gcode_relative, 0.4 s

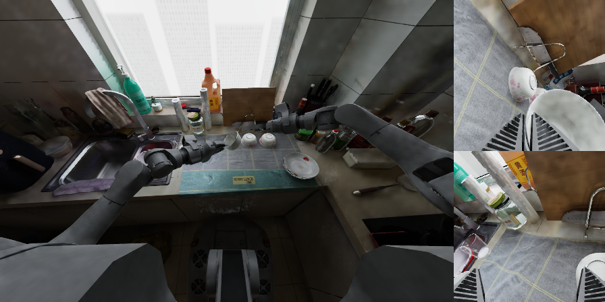R 600 -100 178, 43 73 -54, 51 -69 -52, 118. L 509 37 147, 63 -65 -43, 15 -45 88, 8. Base. Head 0 50. Camera 50 25 650, 64 0 -77, 1 -100 0

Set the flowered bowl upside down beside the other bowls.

T1 G91 G1 X-25.1 Y8.7 Z21.8 A10.3 B0.6 C2.1 S120.0
T2 G91 G1 X-3.2 Y-8.9 Z17.1 A-13.5 B6.3 C6.1 S0.0
